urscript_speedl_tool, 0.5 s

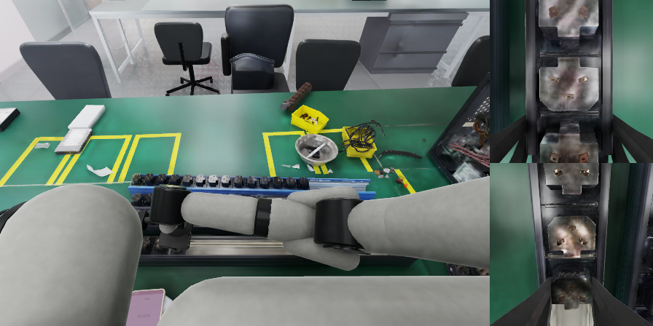R -172 592 287, -18 98 0, 1 0 100, 32. L -420 622 287, 43 90 -1, 0 -1 -100, 62. Base. Camera 670, 0 72 70, 100 0 0

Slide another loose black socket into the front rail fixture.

speedl(in_tool([0.008, -0.003, -0.002, 0.01, 0.01, -0.01]), a=5) # right
rq_move(176) # right
speedl(in_tool([0.000, 0.000, 0.000, 0.00, 0.00, 0.00]), a=5) # left
rq_move(195) # left
set_base([0.000, 0.000, 0.000])
